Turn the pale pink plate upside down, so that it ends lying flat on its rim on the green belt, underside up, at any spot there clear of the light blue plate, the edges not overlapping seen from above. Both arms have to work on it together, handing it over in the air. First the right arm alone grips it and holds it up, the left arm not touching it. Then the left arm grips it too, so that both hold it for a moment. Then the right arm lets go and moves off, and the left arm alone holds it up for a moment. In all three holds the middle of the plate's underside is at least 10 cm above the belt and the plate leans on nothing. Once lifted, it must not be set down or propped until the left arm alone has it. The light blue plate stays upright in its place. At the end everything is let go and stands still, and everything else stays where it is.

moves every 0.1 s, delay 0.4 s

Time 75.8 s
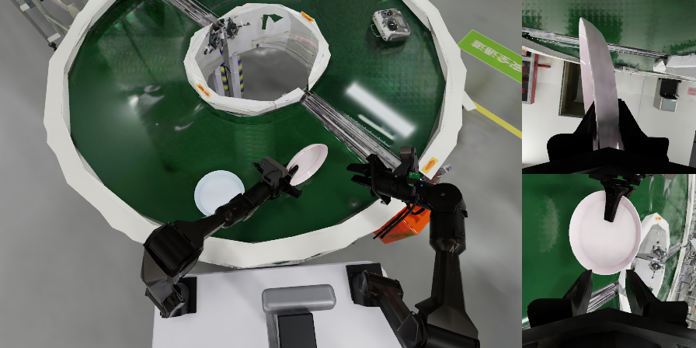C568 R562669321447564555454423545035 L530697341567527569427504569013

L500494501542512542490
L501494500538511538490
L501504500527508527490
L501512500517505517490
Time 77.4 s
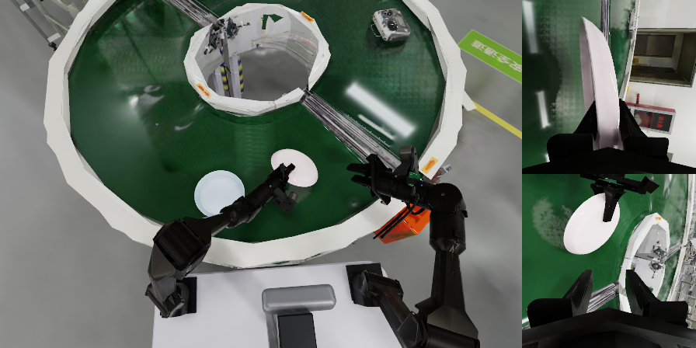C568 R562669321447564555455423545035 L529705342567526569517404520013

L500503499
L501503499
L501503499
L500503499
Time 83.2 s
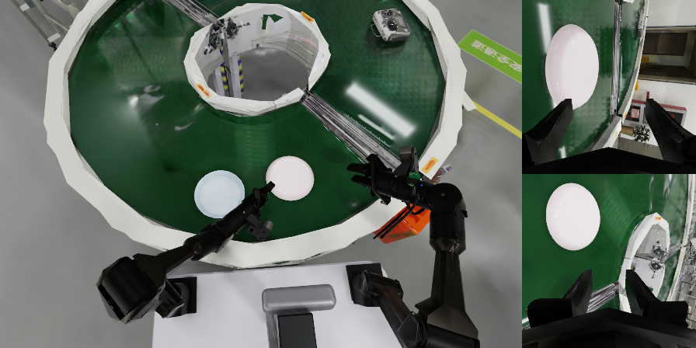C568 R562669321447564555455423545035 L509700319566533567523406524080

done
